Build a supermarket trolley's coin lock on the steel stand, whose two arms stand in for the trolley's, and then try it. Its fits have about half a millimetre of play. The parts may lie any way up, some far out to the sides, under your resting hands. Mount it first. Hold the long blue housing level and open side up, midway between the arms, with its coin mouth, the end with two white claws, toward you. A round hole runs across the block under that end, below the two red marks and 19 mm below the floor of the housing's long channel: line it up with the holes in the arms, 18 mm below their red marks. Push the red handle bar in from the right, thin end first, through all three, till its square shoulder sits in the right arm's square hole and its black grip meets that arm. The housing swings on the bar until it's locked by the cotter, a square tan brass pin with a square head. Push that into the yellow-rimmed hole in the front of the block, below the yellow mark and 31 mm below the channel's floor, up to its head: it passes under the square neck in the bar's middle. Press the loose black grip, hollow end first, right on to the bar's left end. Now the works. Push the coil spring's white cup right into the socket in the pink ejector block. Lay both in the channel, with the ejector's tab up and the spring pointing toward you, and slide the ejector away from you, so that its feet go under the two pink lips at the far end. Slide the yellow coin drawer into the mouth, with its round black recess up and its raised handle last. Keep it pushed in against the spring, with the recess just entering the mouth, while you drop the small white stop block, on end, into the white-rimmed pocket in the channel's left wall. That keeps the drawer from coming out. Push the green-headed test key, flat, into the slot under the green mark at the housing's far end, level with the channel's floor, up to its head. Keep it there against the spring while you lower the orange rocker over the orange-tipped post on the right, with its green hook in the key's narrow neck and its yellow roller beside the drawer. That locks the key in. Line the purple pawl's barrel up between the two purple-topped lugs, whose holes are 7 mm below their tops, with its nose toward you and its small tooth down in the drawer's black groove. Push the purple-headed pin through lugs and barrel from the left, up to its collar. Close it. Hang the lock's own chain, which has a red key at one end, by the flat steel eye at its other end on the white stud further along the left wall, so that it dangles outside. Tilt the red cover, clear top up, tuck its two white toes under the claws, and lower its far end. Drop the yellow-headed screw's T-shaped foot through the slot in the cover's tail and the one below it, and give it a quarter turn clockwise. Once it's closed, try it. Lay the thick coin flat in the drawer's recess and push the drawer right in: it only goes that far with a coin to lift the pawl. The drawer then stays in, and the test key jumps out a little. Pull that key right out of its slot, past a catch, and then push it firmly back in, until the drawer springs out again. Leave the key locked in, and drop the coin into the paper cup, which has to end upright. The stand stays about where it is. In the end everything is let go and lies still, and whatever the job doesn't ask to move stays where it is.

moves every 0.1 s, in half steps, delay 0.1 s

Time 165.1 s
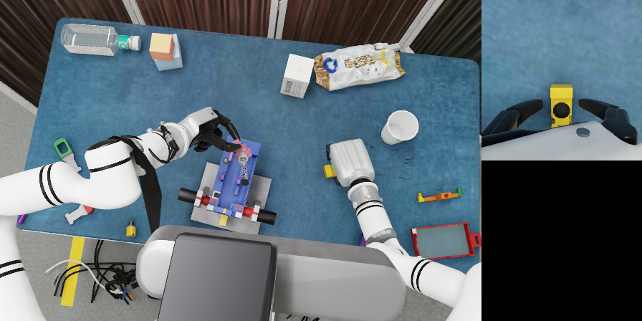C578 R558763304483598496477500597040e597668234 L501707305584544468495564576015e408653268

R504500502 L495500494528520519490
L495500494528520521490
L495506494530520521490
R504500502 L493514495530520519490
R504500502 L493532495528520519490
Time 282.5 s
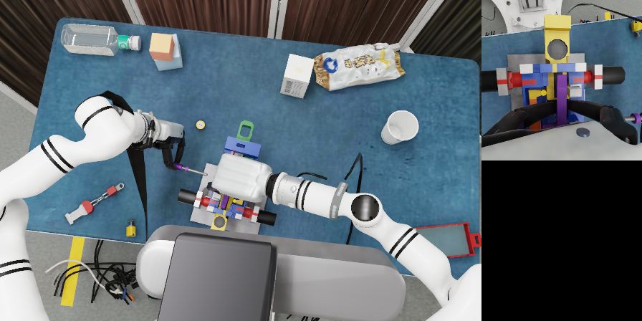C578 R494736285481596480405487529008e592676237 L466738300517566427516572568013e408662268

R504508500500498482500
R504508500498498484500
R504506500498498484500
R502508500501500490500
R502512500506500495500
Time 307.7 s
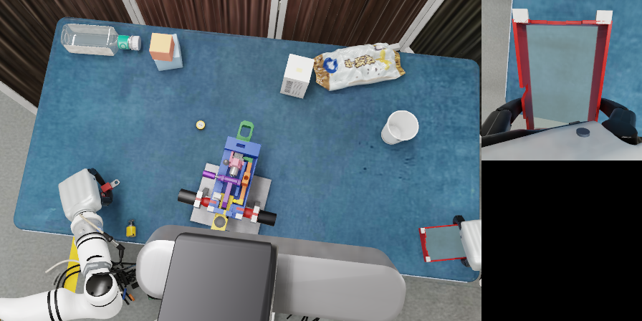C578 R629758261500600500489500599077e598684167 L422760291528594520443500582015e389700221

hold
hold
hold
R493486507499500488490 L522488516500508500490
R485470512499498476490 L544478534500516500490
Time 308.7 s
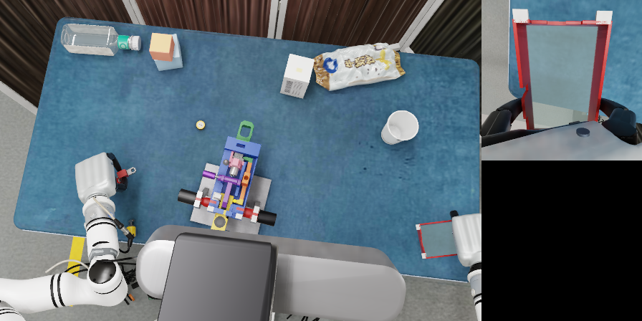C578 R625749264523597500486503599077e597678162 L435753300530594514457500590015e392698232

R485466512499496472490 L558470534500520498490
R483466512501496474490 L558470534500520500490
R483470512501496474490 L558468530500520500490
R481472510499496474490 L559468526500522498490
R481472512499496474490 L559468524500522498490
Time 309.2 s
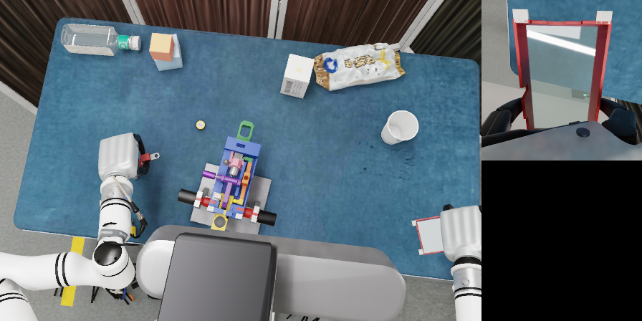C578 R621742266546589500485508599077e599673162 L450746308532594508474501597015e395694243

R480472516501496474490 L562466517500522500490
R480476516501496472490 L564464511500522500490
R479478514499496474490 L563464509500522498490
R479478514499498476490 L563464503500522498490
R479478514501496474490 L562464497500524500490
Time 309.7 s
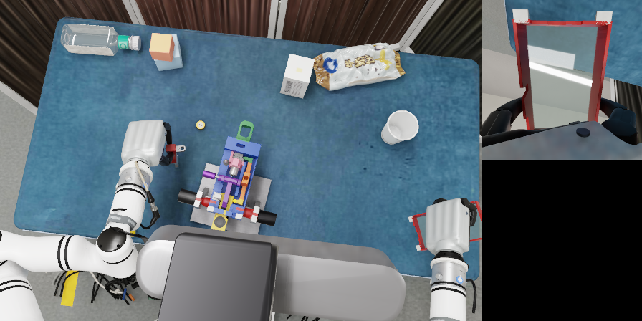C578 R617735270567574501484512598077e602673167 L465738310533594500494502600015e399688252

R477480514501496476490 L564464493500524500490
R477482514501496476490 L561464489500524498490
R478480516501496474490 L563464483500524498490e515464531
R477484514499496476490 L559466484500522500490e519464530
R474490517501496472490 L553490484500520500490
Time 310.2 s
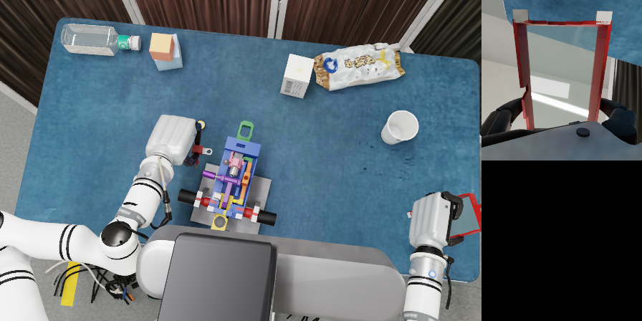C578 R612731273583556504484517597077e601682173 L481729307533594493515503599015e403682259

R470494519502496464490 L549514485500518498490
R466502520500496464490 L527536489500510500490
R466502520500494464490 L510542497
R466502520500494462490 L498528500
R466502520500494460490 L500510498
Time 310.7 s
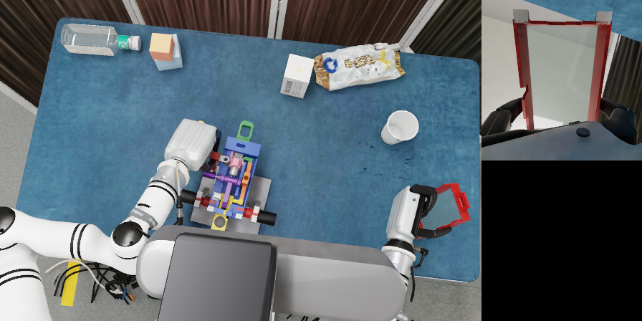C578 R604730277597525508486522597077e595695180 L487735305532594490523502597015e405684260

R464502520500494462490
R464502520500496462490
R464500520500496462490
R462500520500494460490
R462500520500494460490
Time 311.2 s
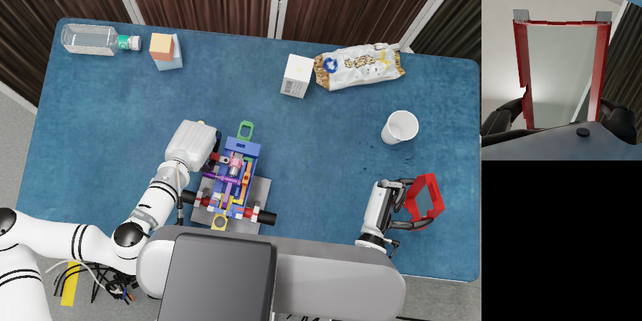C578 R597730281599493512490527596077e588705186 L487735305532594490523502597015e405684259

R462500520500494460490
R460498520502494460490
R460496520500494460490
R458496521500494460490e480514542
R458494521502494460490e481512546
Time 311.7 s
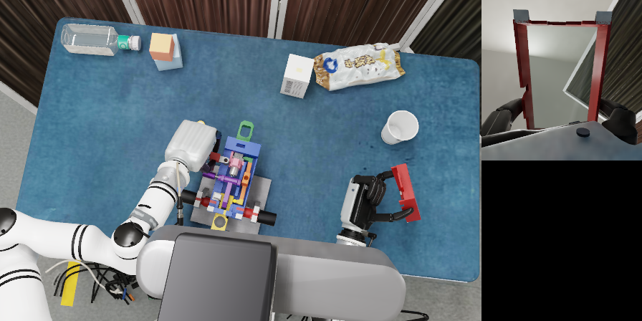C578 R587730287588455517497530595077e580712194 L487735305532594490523502597015e405684259

R454492523500494460490
R456494521500494460490
R456492521500494460490
R454490521500494460490
R452486521502494462490
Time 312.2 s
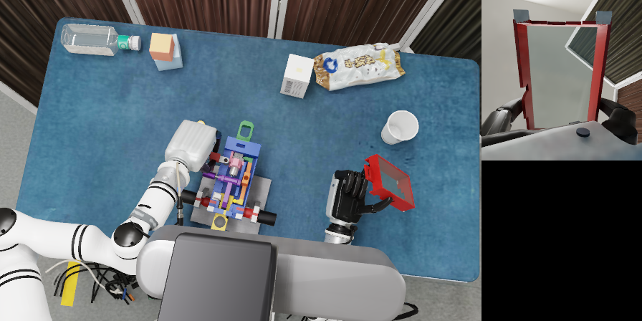C578 R577729291568429521503531595077e576714202 L487735305532594490523502597015e405684259

R452482519502494460490
R452480519500494460490e496496535
R452480521500494462490e500492536
R450480521502492462490
R452480519502492460490
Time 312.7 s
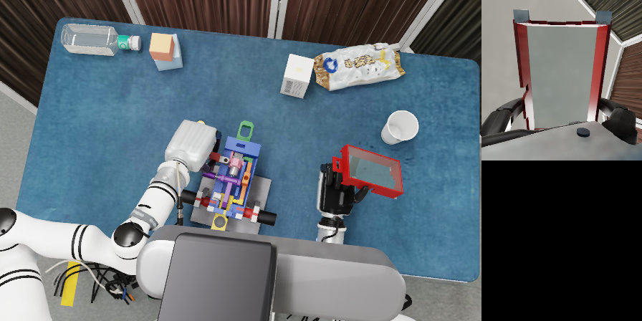C578 R565724297537410524509529595077e574714209 L487735305532594490523502597015e405684259

R450480519500494460490
R450482521500494460490
R448482522500492462490
R448482522500492462490
R448480522500494462490
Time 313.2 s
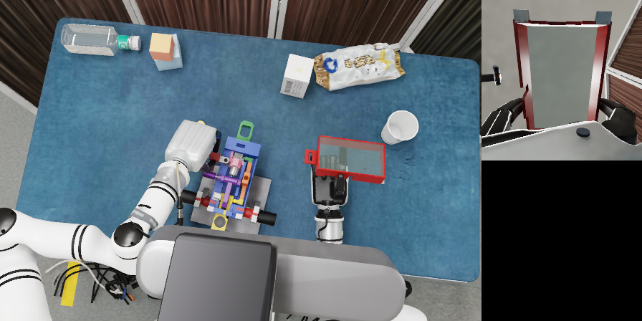C578 R551720302497403526515525596077e576711214 L487735305532594490523502597015e405684259

R448480522500494462490
R448480522500492464490
R448480522500492464490e523472530
R448480522500494462490e523470530
R450482519498494466490
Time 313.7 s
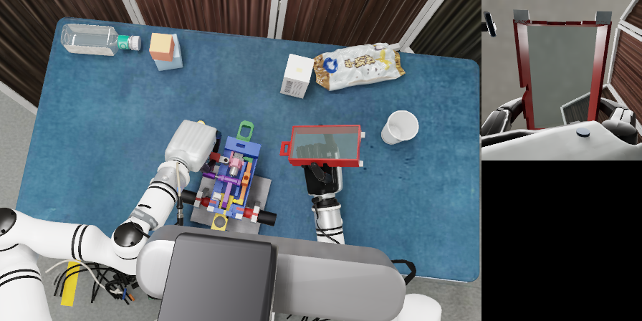C578 R540715307465410525518520596077e581706218 L487735305532594490523502597015e405684259

R467488512500496480490
R473488511500496484490
R471488511500496480490
R473486511500496484490
R479490508500496486490
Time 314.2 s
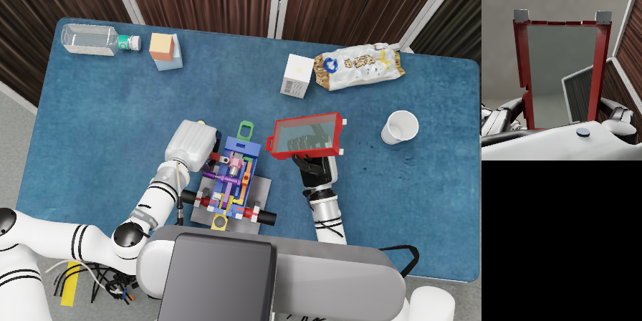C578 R531713310445420524519516597077e585701222 L487735305532594490523502597015e405684259

R487492505501498492490
R490492505501498494490
R487494505499498492490
R485492506499498490490
R485492506501498492490
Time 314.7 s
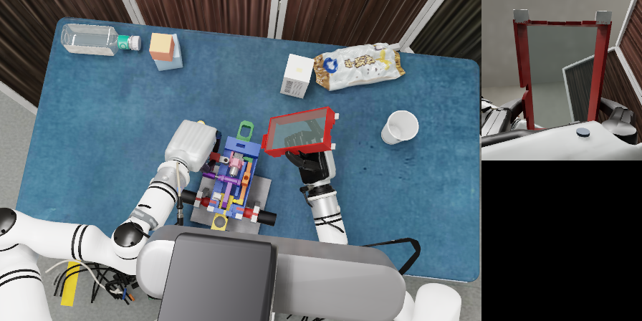C578 R528712312438426524519515597077e587699223 L487735305532594490523502597015e405684259

R485492506501498492490
R488494503501498494490
R494496501
R496498500
hold
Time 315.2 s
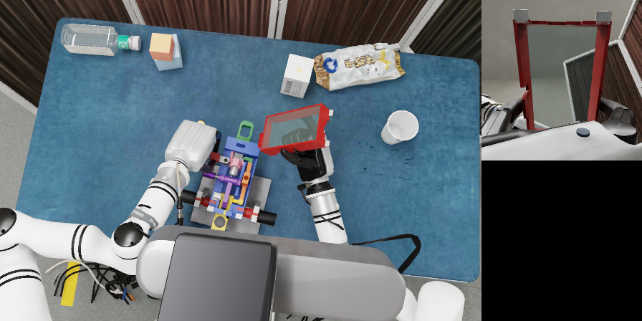C578 R526711312435428523519514597077e587698224 L487735305532594490523502597015e405684259

R496496500
R496498500
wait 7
L500506502500502500507
L500512502
L498510502
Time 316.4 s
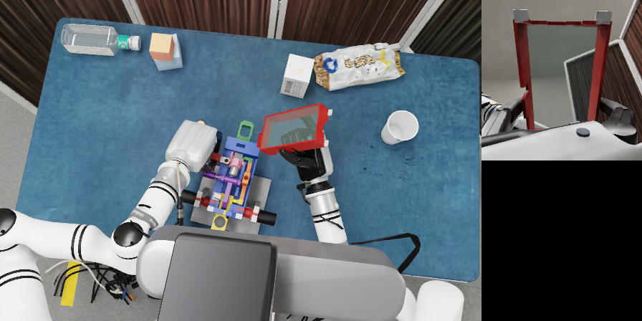C578 R526711312434428523519514597077e587698225 L488736305533594490524502597015e405684259

L498510502
L500512502
L498510500
hold
hold
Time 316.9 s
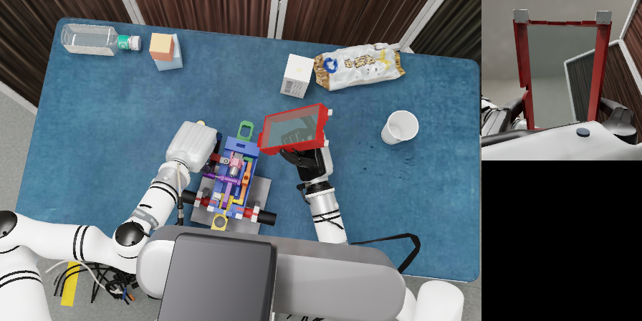C578 R526711312434428523519513597077e587698225 L487738305532594490524502597015e405686258

hold
L500504500
L500508500498500498500
L500508500
hold
hold
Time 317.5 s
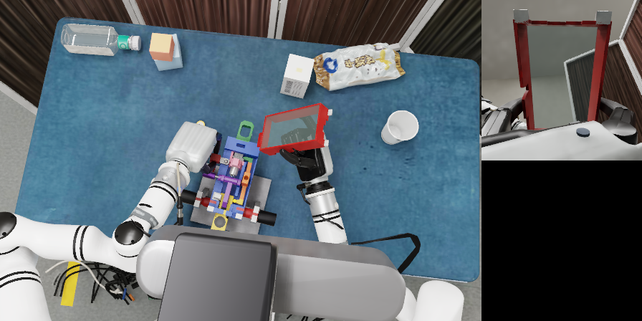C578 R526711312434428523519513597077e587698225 L487739305533594489524503597015e404686257

hold
L500500500500500500514
L500500500500500500514
L500500500500500500506
hold
hold
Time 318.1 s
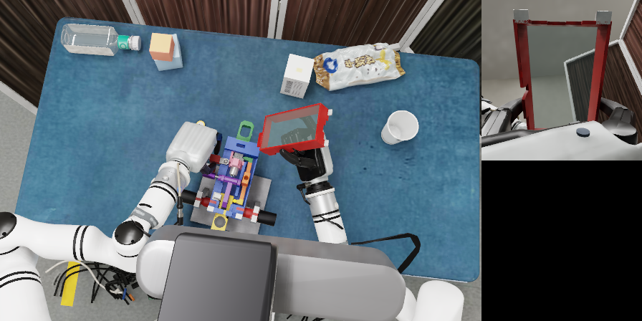C578 R526711312434428523519513597077e587698225 L488739305533594489524503597018e404685258

hold
L496470502
L492440505
L518416516497496486500
L542412520491494475500
L559412522489496471525
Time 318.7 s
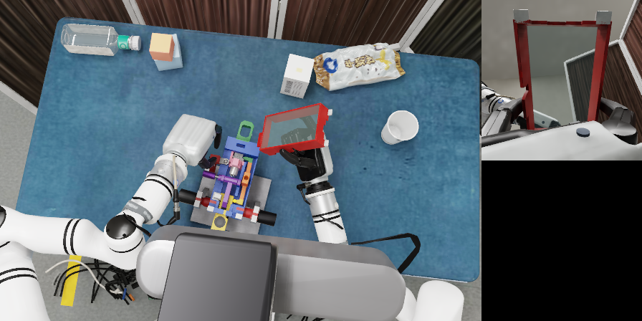C578 R526711312434428523519513597077e587698225 L491725307542590487522504597019e405679262

L561416524489494469525
L563416523488494467534
L565418521487494469526e524470522
L565418521487494469535e529468523
L563418521489496469526
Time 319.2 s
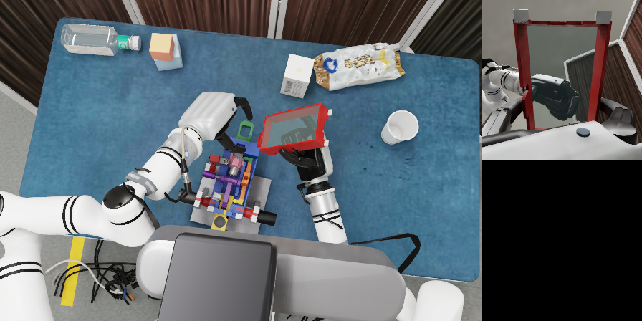C578 R526711312434428523519513597077e587698225 L507704313566573480518510598073e411673267

L558438516491496475518
L551462509494498483510
L544478501495498487506
L532482503495498488500
L524496497
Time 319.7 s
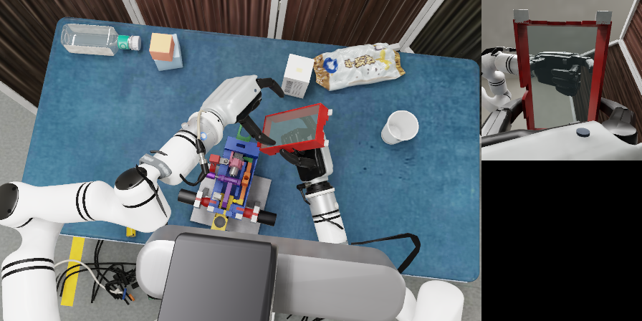C578 R526711312434428523519513597077e587698225 L519694315577559478517513598090e418672270

L520508496
L517512494
L514510497
L512510497
L512510497
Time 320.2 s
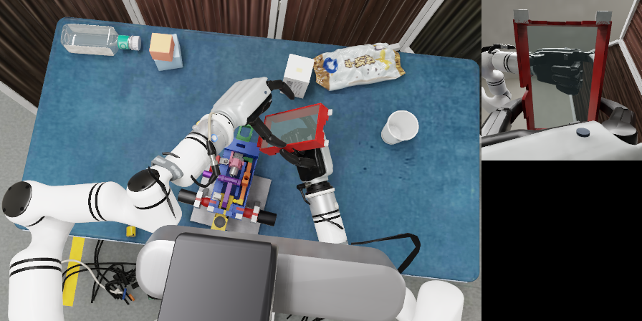C578 R526711312434428523519513597077e587698225 L523696314578559478518513598090e422673270

L512510497
L510506497
L506504497
hold
hold
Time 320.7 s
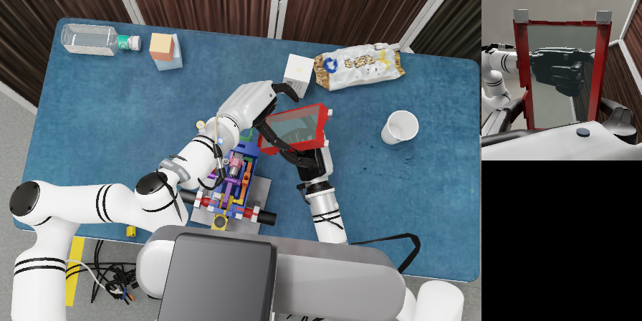C578 R526711312434428523519513597077e587698225 L525697314578559478518514597090e424674270

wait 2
L508508499
L514512497
L515514494
L514510497
L510508497
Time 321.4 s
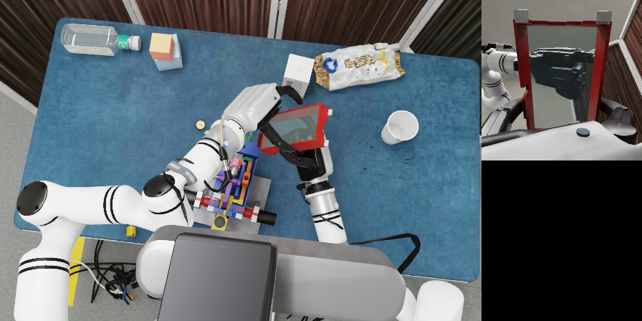C578 R526711312434428522519513597077e587698225 L527700313578559478517514598090e426676270

L510506497
L510508497
L512508497
L510506497
L506502497500500500460
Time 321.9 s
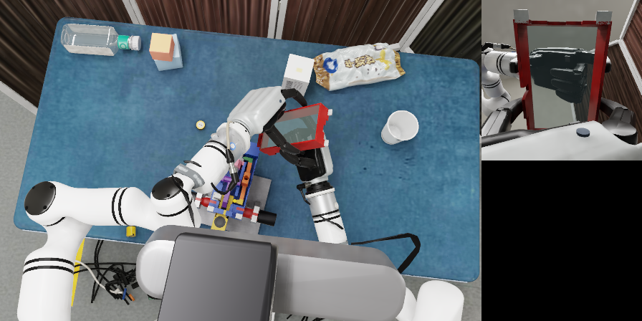C578 R526711312434428522519513597077e587698225 L530702313578559478517514598090e428677270

L502500500500500500460
L502500498500502500460
L500500500500502500460
L500500498500502500460
hold
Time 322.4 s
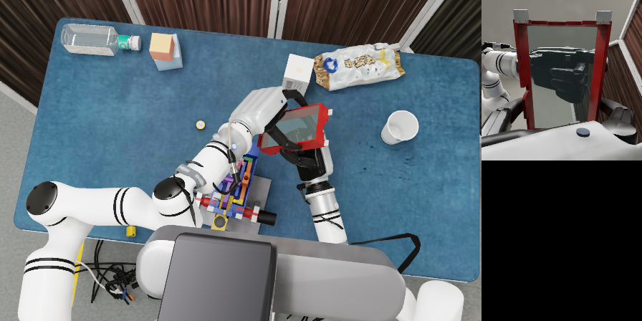C578 R526711312434428523519513597077e587698225 L530702313578559478518514597077e428677270

hold
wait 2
R500500500500500500526
R500500500500500500526
R502500500500500500519
R502500500500500500505
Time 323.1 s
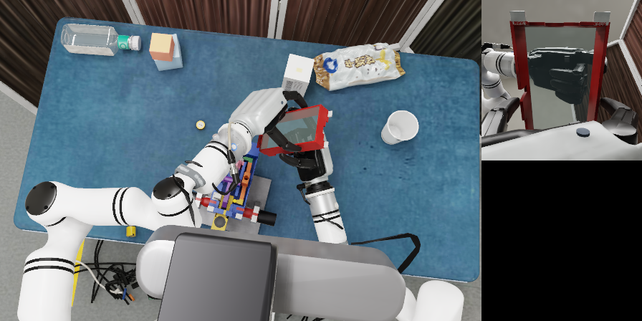C578 R526711312435428522518513597093e587698224 L530702312577559477518514597077e428677270

hold
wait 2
R516504496
R529508493
R541514492
R545516491
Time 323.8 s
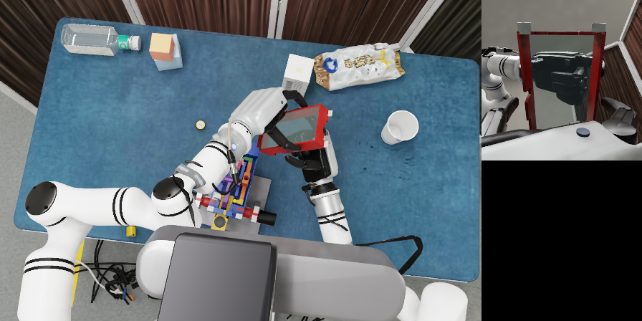C578 R530711311435427522518513597093e589696224 L530702312578559477518514597077e427676270

R537514490500498486500 L502498518506508503490
R527512489503496475500 L504494536515518506490
R527512489505492469500 L503492550519526508490
R531514487506492463500 L506492552519530510490
R533512486508492461500 L503492546519530508490
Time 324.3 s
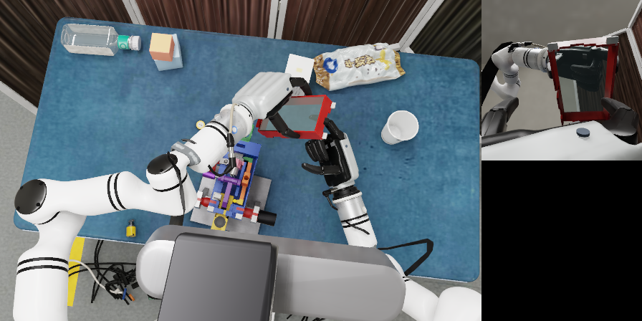C578 R539714308420442516516506599093e595690222 L531701321568568472535503594077e425671271

R529512487506490463500 L504490538521530508490
R531512487506490463495 L501494532521530508490
R531512487506490463495 L501494526519530508490
R531512487508490463495 L498498516517528506490
R517506492506494477500 L499492510510516501490
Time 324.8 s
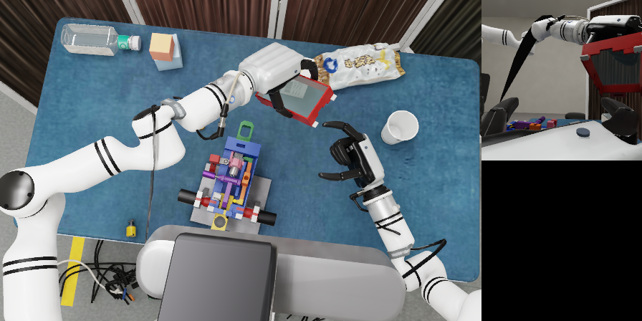C578 R546716305405470505507496600091e601680222 L531701328551580470562490578077e424661273

R517506492504494477500 L497494510506508499490e504488500
R509506493502494484500 L498500504506512503490e502534500
R519506494504494477495 L498500496506520501490
R523510487507492469495 L495504488508526503490
R533510488508492463494e513464491 L492506479508528503490
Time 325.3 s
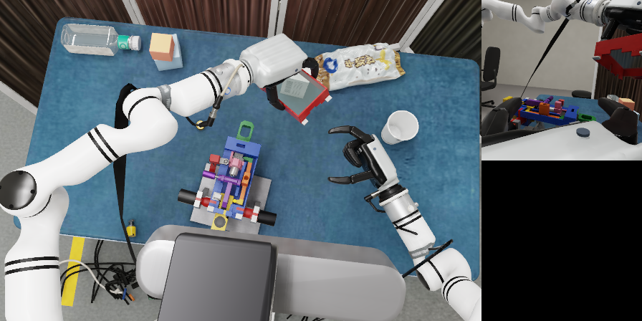C578 R551718302401489499500491600085e603673222 L528701330541587474574484565077e424663273

R529510487506490463500 L489508473513530505490
R533508488506490463495 L484512467515530506490
R533508488506490463500 L482514462515530508490
R531506489508490463495 L477516454517532508490
R531504489506490463500 L473514451517532508490
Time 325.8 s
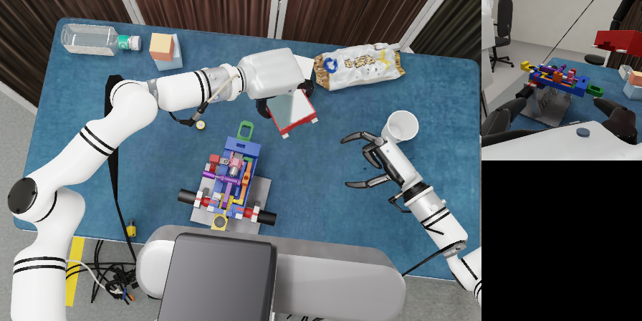C578 R558719299402519491488487598077e605663221 L524704324528594480589482541077e424670271

R529502487506490463495 L468514443517530508490
R531502487506490463500 L465512439519532510490
R529502487506492465495 L461512440519530510490
R527502489507492467500 L459512440517528508490
R517500492504494479500 L471510459511520505490e481516488
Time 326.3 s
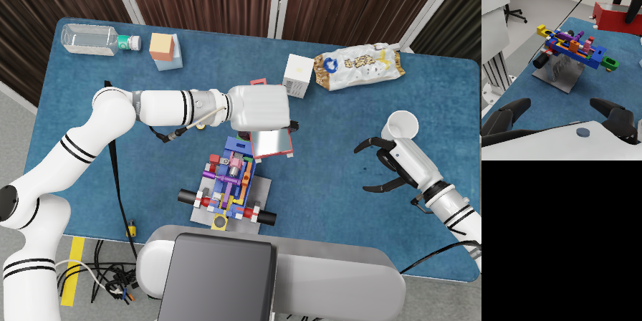C578 R566720295416552485475487596067e606651220 L514708308514599493599486509077e416674268

R517502492504494479500 L471512459511518505490e481518488
R521506490505494473500 L466516447515524506490
R519502492504494477500 L467518451513522509490
R517504492502494478500 L467520457511518507490
R521510492503494475500 L461528452513520507490
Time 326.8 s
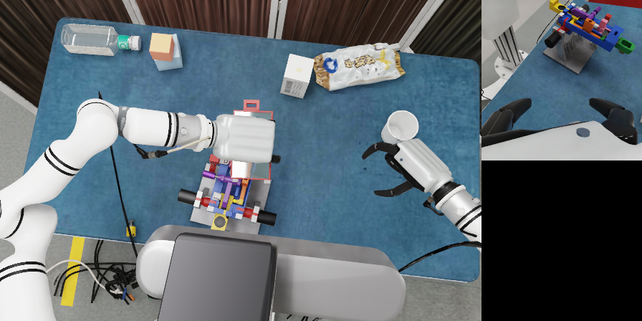C578 R570720293429568483467489594066e606644218 L506712298509600503599492491077e409677265

R521510492503494475500e500482486 L458534448513522507490
R521512490505494475500 L465540457511518507490
R521510492505494475500 L472542465509514505490
R519510492504496479500 L478540468506512503490e490532479
R512506497502498486500 L487524477502508502490e497524486
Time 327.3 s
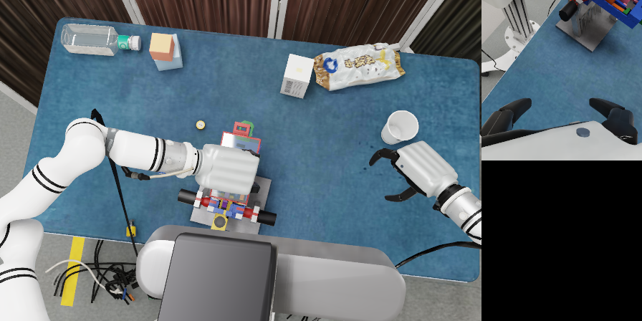C578 R575723291446582483459493591066e605639215 L497721289504599513597499476077e404681260

R513508495502496486500 L497522490
R517512494504496481500 L502524496
R515512494502496484500 L502528496
R513510493500498486500 L502522496
R510506497501498490500 L502514498
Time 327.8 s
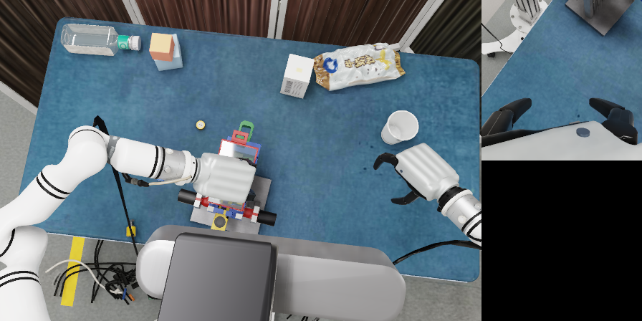C578 R578725289459589483455497589066e605637214 L496727288504599513597499474077e404685258

R508506497501498492500 L502506498
R512508497503496488500 L502500498
R513510495503498488500 L502500496
R513510495503498488500 L502500496
R510508495501498490500 L502500496
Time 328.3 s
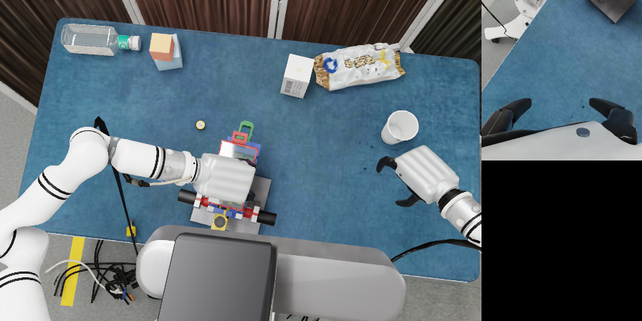C578 R580727288468593484453499588066e605636213 L496728288504599513597499475077e404686257

R504502500 L502500498
L502500498
hold
L504500496
L504500496
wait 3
L502510500502500500505
